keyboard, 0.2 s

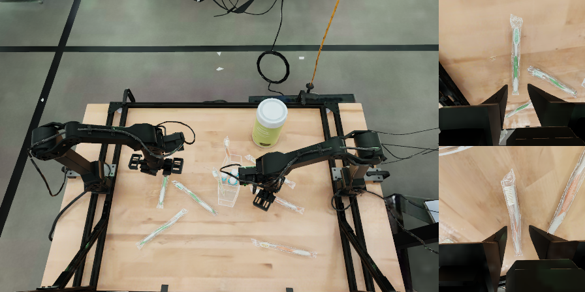R 175 991 265, 15 99 -9, 50 0 86, 35. L -232 947 322, -2 98 -17, 99 0 -11, 32. Camera 1035, -2 91 42, 100 2 0

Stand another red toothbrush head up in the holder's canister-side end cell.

R> a1 f19 x1
